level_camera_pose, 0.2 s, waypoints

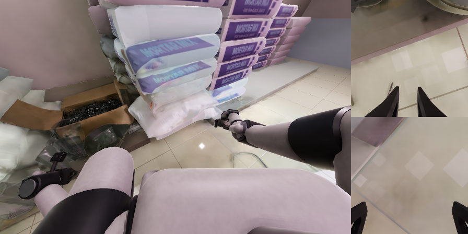R 388 657 526, 11 94 33, 95 0 -30, 89. L -544 574 154, -11 89 44, 98 3 17, 19. Base. Camera 738, 0 71 71, 100 1 0
R597664381511594533595500470089 L364644288489589544598503517019 B500500500

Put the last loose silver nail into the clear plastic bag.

L362648285494591540600502509019
